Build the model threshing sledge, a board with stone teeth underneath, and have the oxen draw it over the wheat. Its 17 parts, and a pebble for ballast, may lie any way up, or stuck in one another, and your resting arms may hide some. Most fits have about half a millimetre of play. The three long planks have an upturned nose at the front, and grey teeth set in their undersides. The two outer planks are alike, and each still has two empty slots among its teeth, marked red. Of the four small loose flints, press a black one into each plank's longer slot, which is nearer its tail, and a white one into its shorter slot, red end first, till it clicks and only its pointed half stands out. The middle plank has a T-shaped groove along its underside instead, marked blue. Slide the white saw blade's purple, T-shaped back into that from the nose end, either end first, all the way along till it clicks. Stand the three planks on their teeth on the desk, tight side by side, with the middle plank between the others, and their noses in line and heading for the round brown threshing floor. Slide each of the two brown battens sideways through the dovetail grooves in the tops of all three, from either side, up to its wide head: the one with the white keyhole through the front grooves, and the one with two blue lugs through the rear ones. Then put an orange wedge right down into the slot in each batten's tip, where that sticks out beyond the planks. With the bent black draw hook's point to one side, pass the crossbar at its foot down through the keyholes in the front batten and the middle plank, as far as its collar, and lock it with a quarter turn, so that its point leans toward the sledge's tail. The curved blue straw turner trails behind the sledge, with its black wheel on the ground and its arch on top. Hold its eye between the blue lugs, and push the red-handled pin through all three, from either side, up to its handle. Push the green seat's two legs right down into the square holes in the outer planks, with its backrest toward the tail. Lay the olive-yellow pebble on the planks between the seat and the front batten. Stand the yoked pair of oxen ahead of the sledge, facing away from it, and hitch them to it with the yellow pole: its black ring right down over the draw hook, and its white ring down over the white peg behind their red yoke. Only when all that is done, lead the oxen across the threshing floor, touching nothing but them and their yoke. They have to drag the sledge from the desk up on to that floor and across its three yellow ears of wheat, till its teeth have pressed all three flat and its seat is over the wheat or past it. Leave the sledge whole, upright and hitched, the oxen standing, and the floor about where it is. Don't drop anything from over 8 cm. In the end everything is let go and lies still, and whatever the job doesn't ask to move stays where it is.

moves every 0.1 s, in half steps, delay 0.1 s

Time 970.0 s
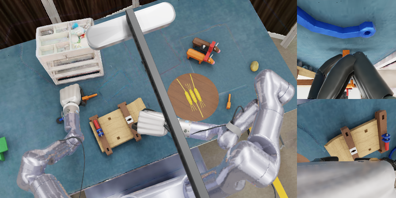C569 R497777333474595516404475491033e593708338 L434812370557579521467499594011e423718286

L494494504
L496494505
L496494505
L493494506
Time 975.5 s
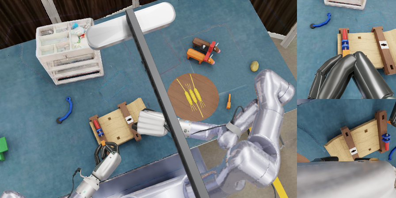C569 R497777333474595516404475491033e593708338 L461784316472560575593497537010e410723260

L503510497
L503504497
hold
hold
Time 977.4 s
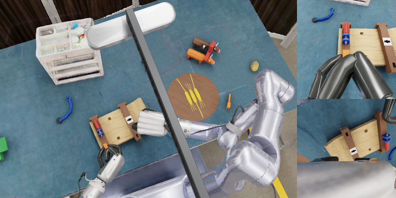C569 R497777333474595516404475491033e593708338 L463787315467561572590497544010e412728256

L502506501
L500508500
L500510500
L500510500
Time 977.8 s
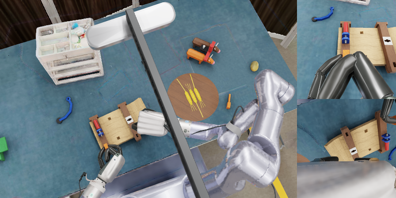C569 R497777333474595516404475491033e593708338 L463788315467561572590497544010e413729256

L500512500
L501510498
L499510497
L499510497
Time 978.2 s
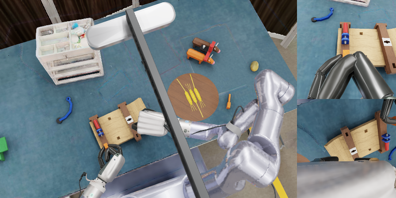C569 R497777333474595516404475491033e593708338 L463788315467560573590496544010e413729256

L499510497
L499510497
L499510497
L499510497
L499510497
L499510497
L499510497
L499510497
L499510497
L499510497
L499504497
L501496496
L500494496
L496494499
L496496499
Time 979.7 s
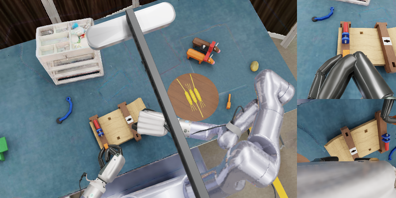C569 R497777333474595516404475491033e593708338 L463787314467561572590497544010e413728256

hold
L498504499
L500506500
L500508500
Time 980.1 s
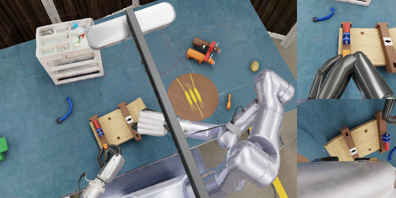C569 R497777333474595516404475491033e593708338 L463787314467561572590497544010e413728256

L501510498
L501508498
L503508499
L500506500
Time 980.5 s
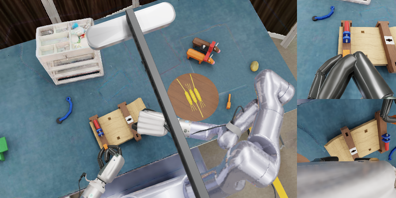C569 R497777333474595516404475491033e593708338 L463789314467561572590497544010e413729256

L500502500
hold
hold
L501508498
L501516498
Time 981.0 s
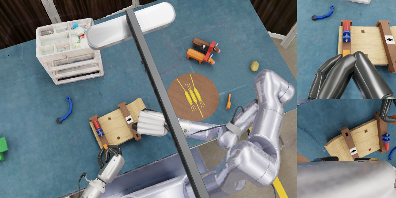C569 R497777333474595516404475491033e593708338 L463790314467561572590497544010e414730255

L503522499
L502522501
L503518499
L501524496
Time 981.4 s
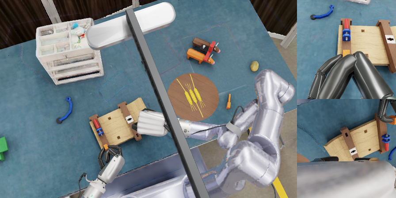C569 R497777333474595516404475491033e593708338 L463791315467560573590495544010e416732255

L501528496
L501532496494502504493
L500534494492502503493
L500518496
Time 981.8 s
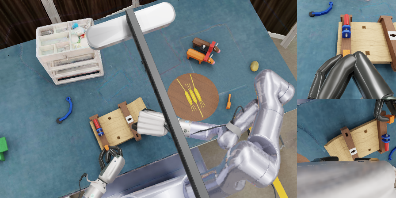C569 R497777333474595516404475491033e593708338 L463795315467561572590497544010e417734254

L501514498
L501512498
L501508498
L501504498
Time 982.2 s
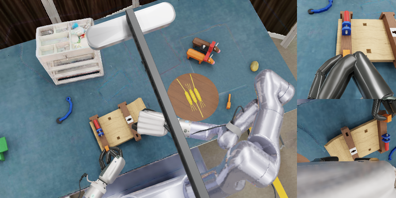C569 R497777333474595516404475491033e593708338 L463797315467561572590497544010e418735254

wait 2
L501504498
L501506498
L501504498
hold
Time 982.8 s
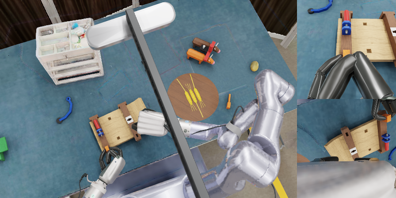C569 R497777333474595516404475491033e593708338 L463797314467561572590497544010e419735254

hold
hold
L501504498
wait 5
L500502500500500500514
hold
L500502500500500500512
L497494501502498501505
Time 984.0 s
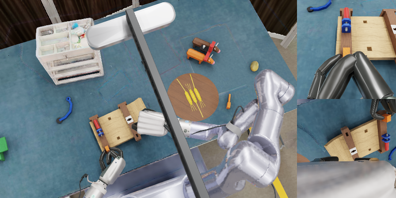C569 R497777333474595516404475491033e593708338 L463799314467562572590498543016e419736254

L497492501503498499512
L500492500503500499512
L499492502502500501507
L499492504
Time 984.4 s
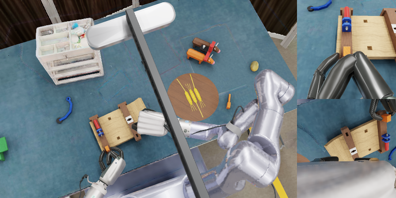C569 R497777333474595516404475491033e593708338 L463799313467562571590498543025e419736253

L500484496
L503478488
L507476483
L505476483
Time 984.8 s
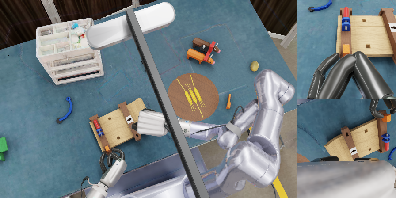C569 R497777333474595516404475491033e593708338 L465796311467562571590499543025e418735253

L501484492
L497490501
L496492505
L496492505
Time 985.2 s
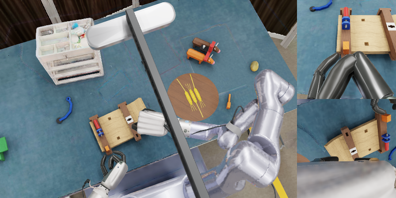C569 R497777333474595516404475491033e593707338 L465795309467562571590498543025e417734252

L496492505
L494492504
L494492504
L496492505
L496492505
L496492505
L496494505
L496494505
L499494504
L499494504
L499494504
L499494504
L499494504
L497496503
L497496503
L497496503
L499494504
L499494504
R514498525491512501500 L499496504
R527496550480526501500 L497496503
R534492565478532502500 L497494503
R534492565478530502500 L499494504
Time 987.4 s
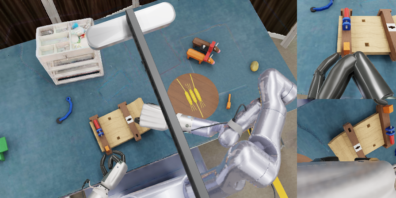C569 R501776341475596508404474508033e596704337 L465795309467562571590498543025e417734252

R534494565478530502500 L499496504
R535494564478530502500 L499496504
R534494561478530502505 L499494504
R533494563478530500505 L499494504
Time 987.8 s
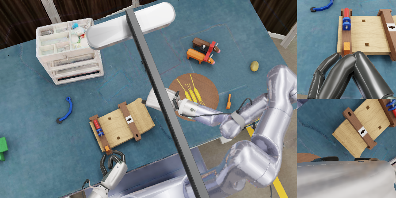C569 R508775354474596497409476533033e599698337 L465795309467562571590498543025e417734252

R520496536487518499500 L499496504
R518496531489516500500 L499496504
R518496535486518503500 L497496503
R520494542488518502500 L499494504
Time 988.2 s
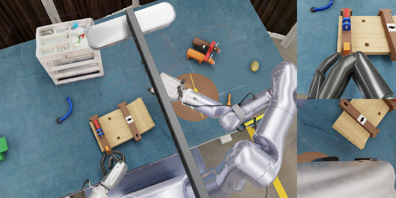C569 R513774362472596490415480548033e599694337 L465795309467562571590498543025e417734252

R512498524494510500500 L499494504
R510498519494508500500 L499496504
R510498519491510501500 L499496504
R510496523494510500500 L499496504
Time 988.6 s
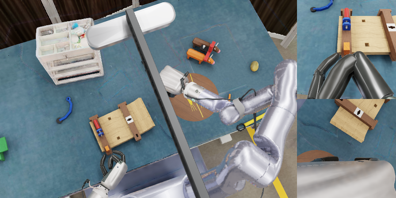C569 R515774367471595486419483556033e599690337 L465795309467562571590498543025e417734252

R508498518496508500500 L499494504
R509498516496506500500 L499494504
R507498514496506500500 L499496504
R507496516496506500500 L499496504
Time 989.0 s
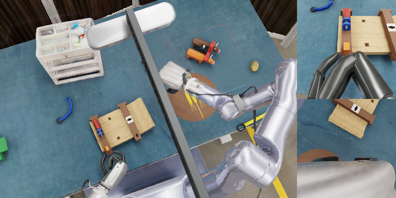C569 R517774369470594485422485560033e599689337 L465795309467562571590498543025e417734252

R507498516496506500500 L499494504
R504498510 L499494504
L499496504
L499496504
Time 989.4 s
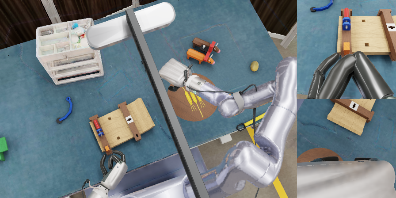C569 R518774371470594483423486563033e599687337 L465795309467562571590498543025e417734252

L497496503
L499496504
L499494504
L499494504
L499496504
L499496504
L499494504
L499494504
L499496504
L499496504
R514498523491514501500 L499496504
R529496546483528504500 L499496504
R539494554483534504500 L499494504
R538496545483534504500 L499494504
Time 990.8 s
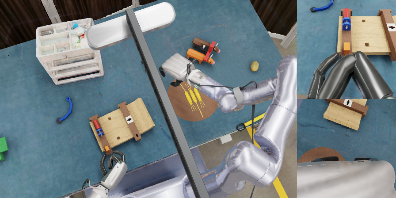C569 R522773378465591480435491575033e598684337 L465795309467562571590498543025e417734252

R536496538486534507500 L499496504
R538496535491536507500 L499496504
R541496532493538508500 L499496504
R539496526493538508500 L497496503
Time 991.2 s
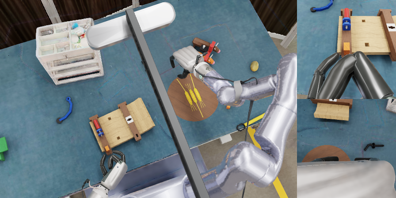C569 R530772385455588483457495590033e598682337 L465795309467562571590498543025e417734252

R539496522495538507500 L499496504
R538496519497538507500 L499494504
R537498515497538507500 L499494504
R536498512499536508500 L499496504
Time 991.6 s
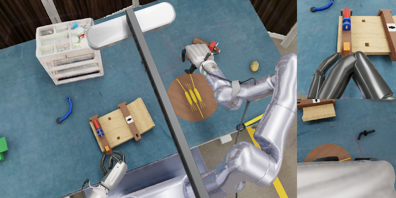C569 R539771390448585495483496598033e596683338 L465795309467562571590498543025e417734252

R535498510501536509500 L499496504
R538500509501538509500 L499496504
R538500507499538508500 L499494504
R538498507500538506500 L499494504
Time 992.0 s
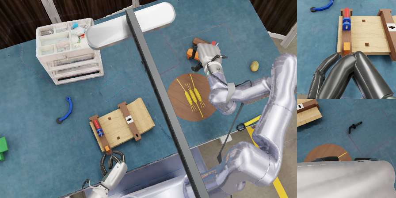C569 R546770392443582510511495599033e595687339 L465795309467562571590498543025e417734252

R536498508501538507500 L499496504
R536500508501538507500 L499496504
R538498509501538507500 L499496504
R538498509501538507500 L499496504
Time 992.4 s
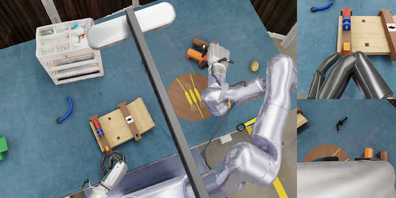C569 R554769394444578527538495593033e592691341 L465795309467562571590498543025e417734252

R538498507501538507500 L499494504
R536498506501538509500e483508506 L499494504
R536498508499538508500e483506506 L499496504
R538498509500538506500 L499496504
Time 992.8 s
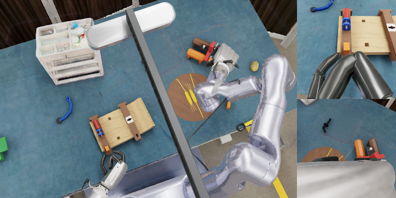C569 R562768395449575542562498579033e589694342 L465795309467562571590498543025e417734252

R538500509501538507500 L499496504
R536500506501538507500 L499496504
R535500503501538507500 L499496504
R535502503500536506500 L499494504
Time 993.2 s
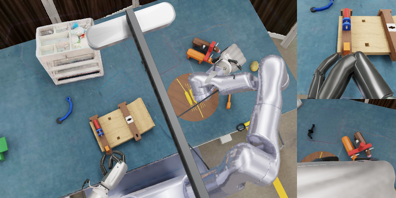C569 R570768397459572556581500558033e586696343 L465795309467562571590498543025e417734252

R536504502500536506500 L499494502
R535506499500538506500 L499496502
R533512492498538506500
R532514489498538506500
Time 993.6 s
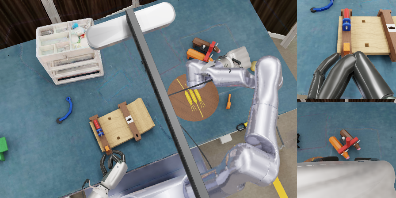C569 R577769397473571565594504535033e583699343 L465795310467562571590498543025e417734252

R530524478496538505500
R528532468494538504500e474512505
R518542455491530501500e474514505
R509548450488520497500
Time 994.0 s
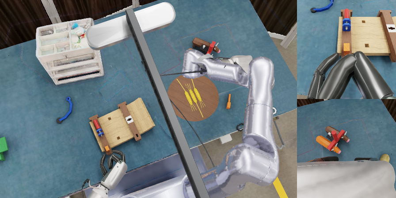C569 R583774392488572568599508509033e579703344 L465794310467561572590498544025e417734252

R507552445488516497500
R505550444488514497500
R503550443488512497500
R503550443489512496500
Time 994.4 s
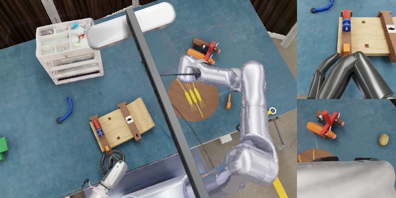C569 R583785381495578563600507498033e575708343 L465794310467561572590498544025e417734252

R505534461491508496500e482508501
R502534462493508497500e482506501
R501540455493510497500
R498548445488508497500
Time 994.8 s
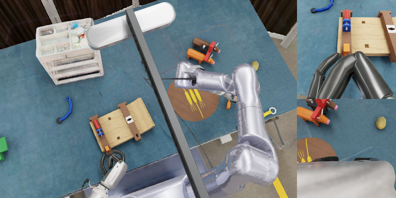C569 R584793371502581558600504491033e572712343 L465794310467561572590498544025e417734252

R502534462492506499500
R504528469494506498500
R503528471494506498500e482510497
R501526470494506498500e481506499
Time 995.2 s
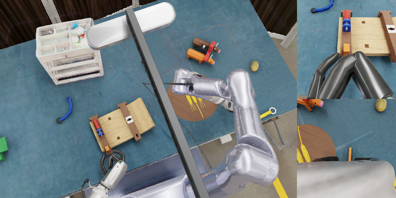C569 R584799364505585553599503486033e570717341 L465794310467561572590498544026e417734252

R500520478496504499500
R500516483496504499500
R501514486
R501512487496502499500
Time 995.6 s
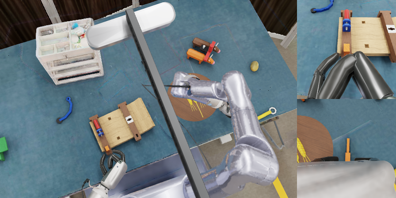C569 R584802360507586551599501483033e567719341 L465794310467561572590498544026e417734252

R501512487
R501512487
R501512487498502499500
R501508492e488496502
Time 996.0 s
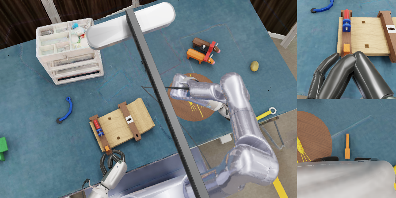C569 R584804358508586550598501483033e567719340 L465794310467561572590498544026e417734252

R501504496e490492503
hold
hold
hold
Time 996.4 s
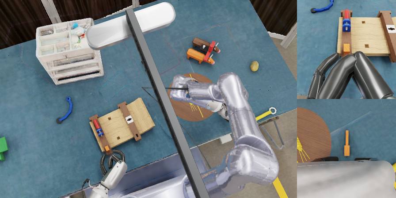C569 R584805357508587549598500482033e565720340 L465794310467561572590498544026e417734252

hold
R503512508
R505524515
R501526513
R501520509
R500516506
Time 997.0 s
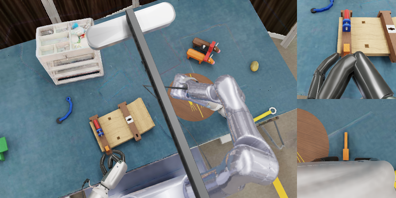C569 R585809360509587549598501482033e563722339 L465794310467561572590498544026e417734252

R500514506
R499514508
R500508504
hold
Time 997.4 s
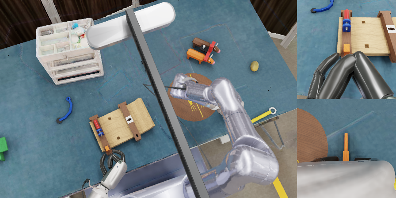C569 R585811362509587549598501482033e561723338 L465794310467561572590498544026e417734252

hold
R500504500500500500482
R501506503500500500482
R499506502500500500485
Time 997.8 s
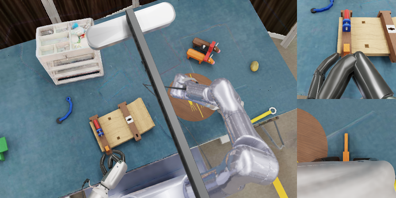C569 R585812362509587549598501481016e561724338 L465794310467561572590498544026e417734252

R499504502500500500493
R500502500498500499490
R498500499500498500493
R498500499500498500493
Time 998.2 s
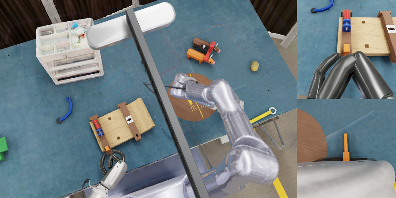C569 R585812362509586549598500482011e560724337 L465794310467561572590498544026e417734252

R501500498500500500493
hold
hold
hold
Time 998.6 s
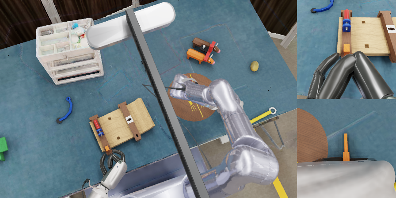C569 R585812362509586550598501482011e563722339 L465794310467561572590498544026e415732252

hold
R501470498 L478470500498494488500
R501442498499500502493 L456438502494490476500
R514440491497498518493 L442442505493486474500
R525454482497496533493 L440460504493486474500
R532462478497496535493 L441474502493486474500
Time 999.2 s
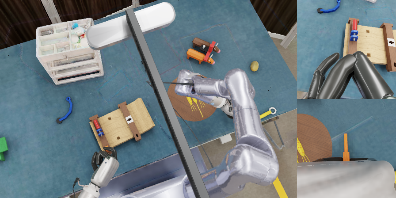C569 R587801360497587548598512484011e576712341 L456784310474571566584483552026e410726252

R528470479498496536493 L441476502493486474500
R526474478498496538493 L441472502493486474500
R528474479498496538493 L441464502493486474500
R527474481500498539493 L463476500497492486500
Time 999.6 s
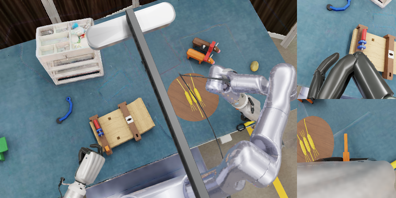C569 R592795354468583545590541488011e603696333 L444777311484579560573468561026e406720251

R526474478500498539493 L485492500
R523472479498498536493
R521472480498500536493
R516472481498502538493
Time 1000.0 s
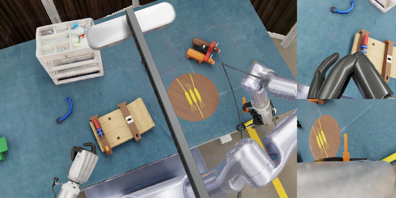C569 R596790350447574542578561490011e617686320 L443777311484579560572468561026e405718251

R514470480496506537493
R507468481494510536493
R501468481493510538493
R490466481492512536493
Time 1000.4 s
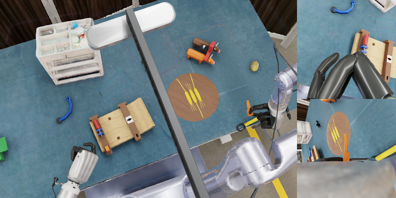C569 R597783344428557539556581484011e624680306 L443777311484579560572468561026e405718251

R484464481488516534493
R468464478485518533493
R457466478482520529493
R445464480479520526493
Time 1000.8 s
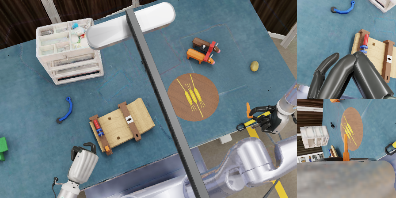C569 R591776340422546543534588468011e625681303 L443777311484579560572468561026e405718251

R441464481477522521493
R461478489487512512493
R461478489488512514493e503514497
R448470485482520519493e504518495
